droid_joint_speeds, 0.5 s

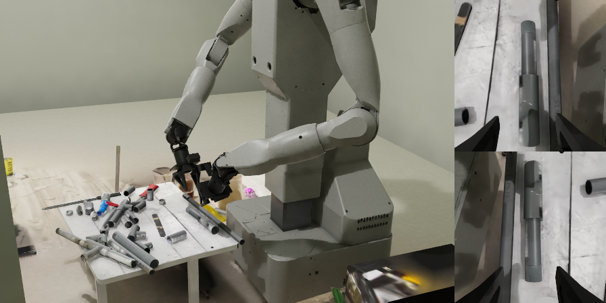R joints -22 -43 71 81 -2 -2 42, 363 -106 112, -10 58 -81, 99 16 -1, 47. L joints -7 25 -35 -88 -22 18 46, 345 32 112, 9 -57 -82, -99 -17 1, 51. Torso joints -458. Base. Camera 901 1642 920, -34 -88 -34, -93 36 0

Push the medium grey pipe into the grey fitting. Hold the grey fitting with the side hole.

[-0.03, -0.15, -0.04, 0.18, -0.04, -0.06, 0.04, 0.47, -0.06, 0.12, 0.06, -0.22, 0.03, 0.08, 0.06, 0.42, 0.000, 0.000, 0.000, 0.000]
